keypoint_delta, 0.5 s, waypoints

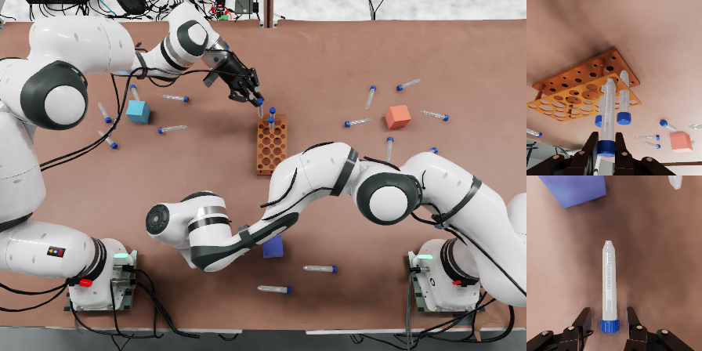R -160 1025 136, 24 97 -6, -24 0 -97, 42. L -26 894 594, 63 67 -39, 51 1 86, 21. Camera 1045, -1 94 35, 100 1 0

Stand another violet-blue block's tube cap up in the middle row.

R498501499498500496501499504 L502522502488502483509503518
